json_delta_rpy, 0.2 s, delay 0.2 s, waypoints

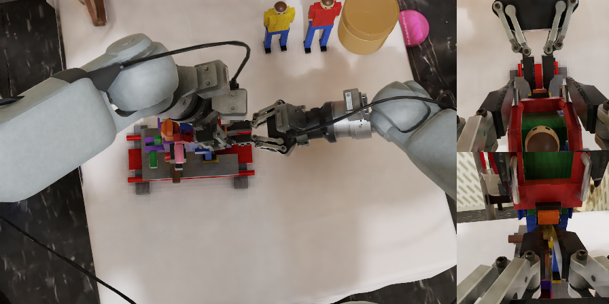R 428 -42 145, 19 95 -25, 98 -19 1, 13. L 426 -52 201, -5 -36 -93, -98 19 -2, 49. Camera 107 33 1359, 23 -6 -97, -25 -97 0

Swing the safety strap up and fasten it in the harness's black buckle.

{"right": {"position": {"x": -1.8, "y": -2.0, "z": -2.7}, "rotation": {"roll": -0.3, "pitch": -0.1, "yaw": 0.4}, "grip": 0.25}, "left": {"position": {"x": 0.1, "y": 4.6, "z": -5.0}, "rotation": {"roll": 0.9, "pitch": 0.1, "yaw": 0.4}, "grip": 0.05}}
